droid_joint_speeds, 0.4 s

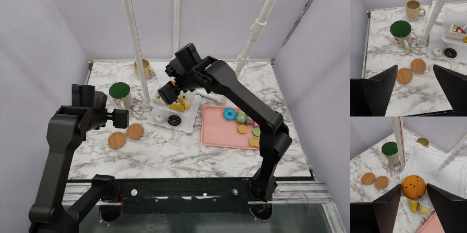R joints 45 108 118 -58 0 0, 346 43 291, 47 47 -75, 70 -71 0, 42. L joints -6 55 68 -65 0 0, 239 280 256, 60 -6 -79, -11 -99 0, 62. Camera -106 44 850, 49 -1 -87, -1 -100 0

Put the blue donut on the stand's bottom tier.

[0.00, 0.01, 0.01, 0.00, 0.02, -0.01, 0.36, 0.00, 0.00, 0.00, 0.00, 0.00, 0.00, 0.28]
